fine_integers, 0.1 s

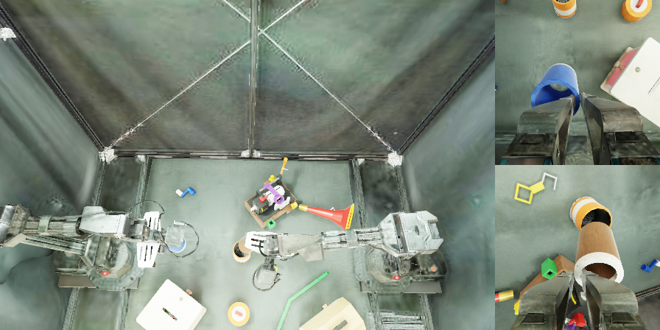R 40 -35 173, 26 23 -94, 10 96 26, 7. L 1 253 237, -1 -29 -96, -100 0 1, 4. Camera -229 12 1245, 45 0 -89, 2 -100 1
3993,-3488,17295,1950,28642,3665,745,85,25324,23731,20634,-20563,3003,410

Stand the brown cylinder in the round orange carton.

3205,-2145,16956,1648,28325,3832,0,87,25330,23714,20649,-20540,2996,0
